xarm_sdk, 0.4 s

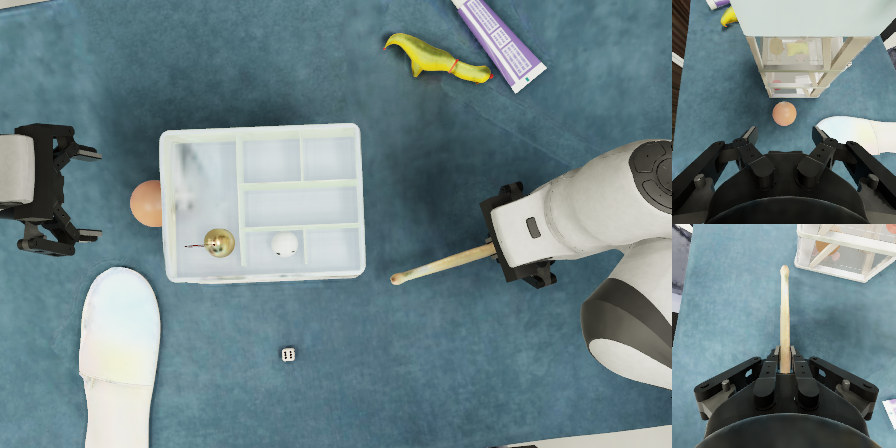R 411 -213 63, -10 24 -97, 98 21 -5, 14. L 517 280 127, -3 -45 -89, -100 6 1, 85. Camera 375 2 998, 9 -1 -100, -10 -99 0
right.set_servo_cartesian([411.2, -212.7, 63.1, -177.3, -14.7, 101.3])
right.set_gripper_position(142)
left.set_servo_cartesian([517.0, 279.7, 127.3, 179.5, -26.6, -93.3])
left.set_gripper_position(848)

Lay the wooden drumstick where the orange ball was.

right.set_servo_cartesian([358.2, -189.2, 62.0, -180.0, -15.3, 111.0])
right.set_gripper_position(0)
left.set_servo_cartesian([516.9, 279.7, 127.3, 179.5, -26.5, -93.4])
left.set_gripper_position(849)
